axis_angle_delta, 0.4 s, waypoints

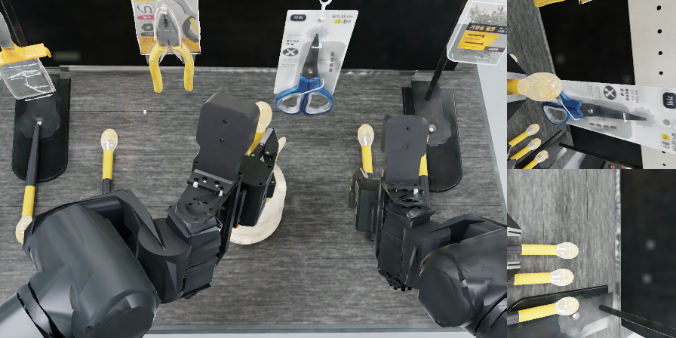R 582 -148 43, 71 0 -71, 0 -100 0, 25. L 548 19 199, 84 -29 -46, -32 -95 1, 13. Camera 153 29 875, 47 -1 -88, 3 -100 3

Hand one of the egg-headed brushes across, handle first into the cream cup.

right position: 0.5 -0.1 -2.3; rotation: 0.01 -0.47 0.88 0.6; gripper: 2.6
left position: -0.6 -0.3 -4.2; rotation: 0.24 0.96 -0.12 2.6; gripper: 0.0
